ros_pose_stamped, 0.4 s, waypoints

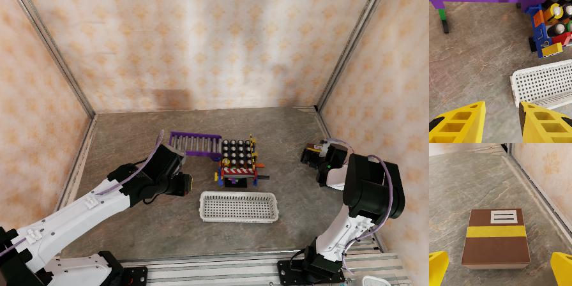R 415 -459 62, 81 -27 -53, -32 -95 -1, 92. L 243 95 180, 46 -32 -83, -27 -94 21, 32. Camera -119 16 833, 62 -4 -78, -5 -100 2
right_pose: {position: {x: 0.4153, y: -0.4588, z: 0.0624}, orientation: {x: 0.863, y: -0.143, z: 0.479, w: 0.076}}
right_gripper: {position: 0.0924}
left_pose: {position: {x: 0.2429, y: 0.0952, z: 0.1803}, orientation: {x: 0.951, y: -0.103, z: 0.255, w: 0.139}}
left_gripper: {position: 0.0319}

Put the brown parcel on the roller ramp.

right_pose: {position: {x: 0.4332, y: -0.4600, z: 0.0499}, orientation: {x: 0.862, y: -0.137, z: 0.482, w: 0.078}}
right_gripper: {position: 0.0928}
left_pose: {position: {x: 0.2427, y: 0.0955, z: 0.1805}, orientation: {x: 0.950, y: -0.105, z: 0.255, w: 0.144}}
left_gripper: {position: 0.0318}
